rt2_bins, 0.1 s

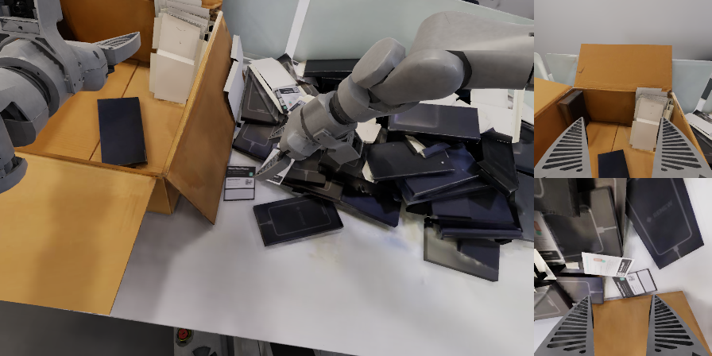R 597 22 103, 21 32 -92, -88 47 -3, 95. L 735 325 299, 90 -12 -43, -13 -99 1, 119. Camera 256 188 686, 43 -24 -87, -17 -97 18

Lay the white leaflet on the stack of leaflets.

0 131 122 120 119 127 118 49 128 128 128 128 128 128 0
